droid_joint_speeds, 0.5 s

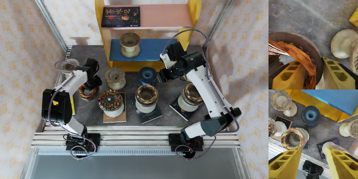R joints 26 82 97 -82 1 0, 272 -174 282, 35 16 -92, 43 -90 0, 56. L joints -8 91 64 -50 -4 -41, 322 254 93, 23 4 -97, 51 -86 9, 33. Camera -177 -13 949, 48 1 -87, 0 -100 -1

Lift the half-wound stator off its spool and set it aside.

[0.00, 0.00, 0.00, 0.00, 0.00, 0.00, 0.40, -0.02, 0.06, -0.12, 0.16, -0.03, -0.11, 1.00]
